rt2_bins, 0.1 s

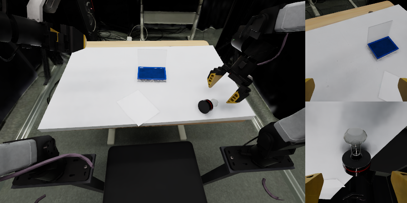R 209 -230 85, -20 38 -90, -90 -44 1, 79. L 307 254 233, 66 -52 -55, -52 -84 17, 94. Camera -100 48 462, 59 -7 -80, -7 -100 3

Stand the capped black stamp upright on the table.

0 127 128 120 128 128 128 39 128 128 128 128 128 128 0
